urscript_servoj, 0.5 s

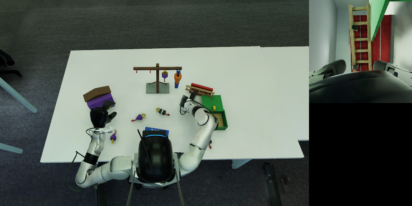R joints -98 -48 135 18 -102 -17 -15, 429 -233 71, 83 -55 0, 1 1 -100, 44, tips -30 59 130, -31 112 124, -56 44 53. L joints 20 62 16 -37 5 10 25, 283 203 191, 65 -61 -46, 54 -6 84, 43, tips 26 57 123, 31 112 125, 53 41 49. Camera -126 -10 995, 48 1 -88, 0 -100 -2
servoj([-1.7161, -0.8353, 2.3479, 0.3172, -1.7877, -0.2994, -0.2612]) # right
rq_move(137) # right
set_thumb([-0.030, 0.059, 0.130]) # right
set_index([-0.031, 0.112, 0.124]) # right
set_middle([-0.056, 0.044, 0.053]) # right
servoj([0.3565, 1.0800, 0.2869, -0.6531, 0.0801, 0.1830, 0.4304]) # left
rq_move(139) # left
set_thumb([0.026, 0.057, 0.123]) # left
set_index([0.031, 0.112, 0.125]) # left
set_middle([0.053, 0.041, 0.049]) # left

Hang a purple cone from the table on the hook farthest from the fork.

rq_move(126) # right
set_thumb([-0.030, 0.060, 0.130]) # right
set_index([-0.031, 0.111, 0.124]) # right
servoj([0.3924, 1.2327, 0.3119, -0.5008, 0.1910, -0.2128, 0.3626]) # left
rq_move(124) # left
set_index([0.030, 0.111, 0.125]) # left
